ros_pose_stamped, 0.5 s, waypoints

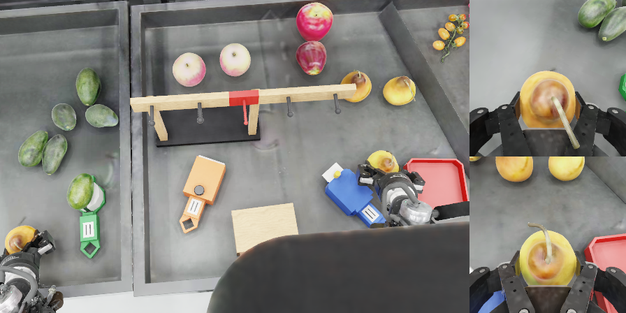R 421 -307 42, 65 -10 -76, -15 -99 0, 70. L 254 517 44, 55 35 -75, 53 -85 0, 67. Camera 101 48 1053, 33 0 -94, -1 -100 0
right_pose: {position: {x: 0.4210, y: -0.3069, z: 0.0421}, orientation: {x: 0.934, y: -0.071, z: 0.349, w: 0.029}}
right_gripper: {position: 0.0700}
left_pose: {position: {x: 0.2537, y: 0.5174, z: 0.0439}, orientation: {x: -0.900, y: -0.259, z: -0.336, w: 0.098}}
left_gripper: {position: 0.0674}

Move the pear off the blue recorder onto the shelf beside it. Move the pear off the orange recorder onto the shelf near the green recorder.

right_pose: {position: {x: 0.4239, y: -0.3047, z: 0.0332}, orientation: {x: 0.933, y: -0.071, z: 0.352, w: 0.025}}
right_gripper: {position: 0.0629}
left_pose: {position: {x: 0.2555, y: 0.5166, z: 0.0322}, orientation: {x: -0.900, y: -0.259, z: -0.337, w: 0.097}}
left_gripper: {position: 0.0615}
